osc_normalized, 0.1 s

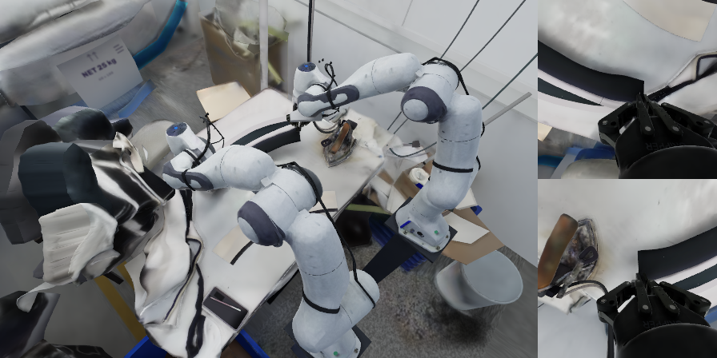R 638 -231 140, 2 -2 -100, 63 77 -1, 9. L 688 304 141, 1 -4 -100, -41 91 -4, 9. Camera 17 525 1139, 42 -38 -83, -67 -74 0

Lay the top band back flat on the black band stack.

[0.081, -0.036, -0.001, -0.001, 0.000, 0.017, 1.00, 0.045, -0.032, 0.001, 0.001, 0.002, 0.016, 1.00]
